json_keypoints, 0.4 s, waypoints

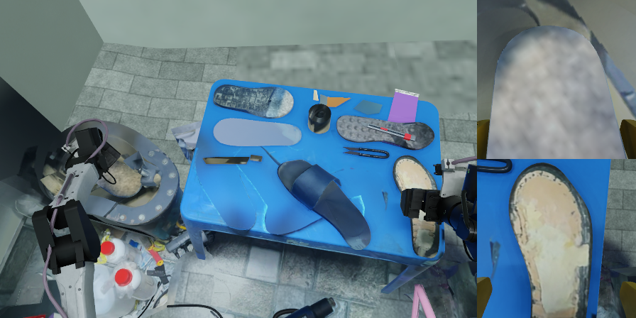R 403 -379 254, 53 -5 -85, -6 -100 1, 93. L 588 536 27, 35 45 -82, 80 -60 1, 89. Camera 151 -8 1030, 41 8 -91, 3 -100 -7
{"right": {"points": [339.5, -373.9, 356.2, 406.4, -323.0, 253.6, 399.1, -435.7, 255.2]}, "left": {"points": [546.8, 481.5, 126.0, 631.7, 502.8, 27.5, 544.8, 568.2, 26.9]}}

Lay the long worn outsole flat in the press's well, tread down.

{"right": {"points": [339.5, -373.9, 356.4, 406.5, -322.5, 253.8, 399.1, -436.2, 255.3]}, "left": {"points": [545.8, 473.9, 115.7, 626.6, 497.9, 16.2, 544.2, 558.7, 16.6]}}
